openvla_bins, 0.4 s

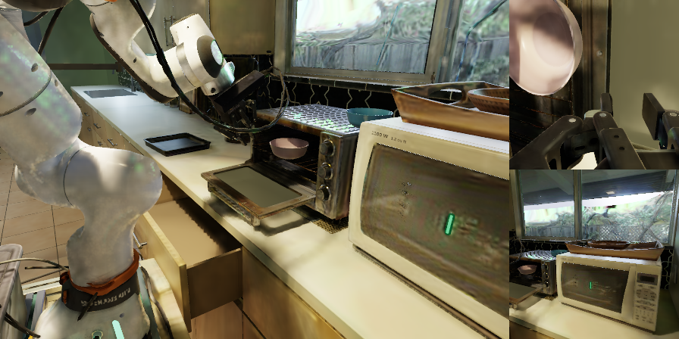R -20 -90 933, 41 73 55, -73 62 -27, 31. Camera 685, 0 -94 -34

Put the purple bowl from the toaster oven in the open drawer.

147 120 123 127 127 131 89
